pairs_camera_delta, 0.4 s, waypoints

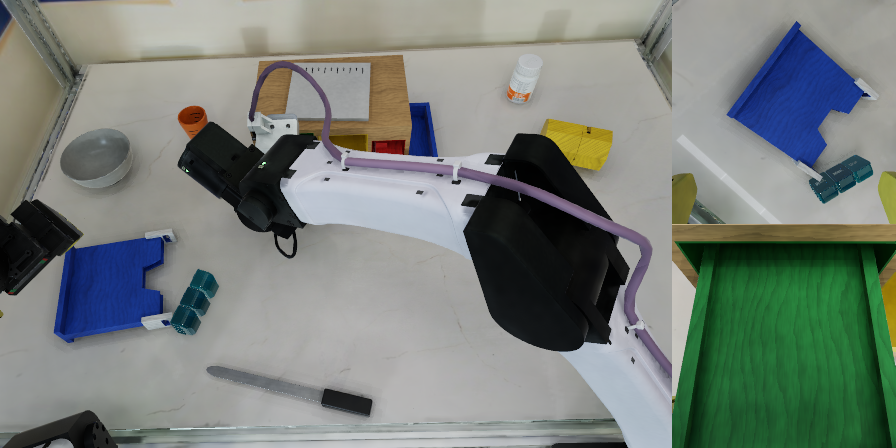R -74 -59 686, 3 -21 98, 100 -4 -3, 79. L -333 57 506, -11 17 98, 64 -74 20, 92. Camera 619, -5 -54 -84

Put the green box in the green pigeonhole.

R: position x=-1 y=-11 z=+6 rotation rx=-0.1 ry=+0.0 rz=-0.3 grip=-41 | L: grip=+1
